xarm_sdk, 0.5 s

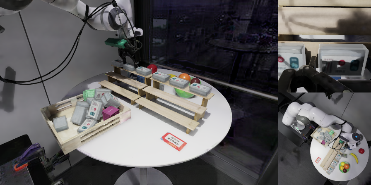R 755 173 146, 12 0 -99, -6 100 0, 83. Camera 200 -490 453, 60 64 -49, 73 -69 -1
arm.set_servo_cartesian([754.5, 173.4, 146.1, -179.9, 6.6, -176.4])
arm.set_gripper_position(843)

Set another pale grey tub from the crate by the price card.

arm.set_servo_cartesian([726.8, 160.9, 190.8, -180.2, 7.0, -175.0])
arm.set_gripper_position(850)
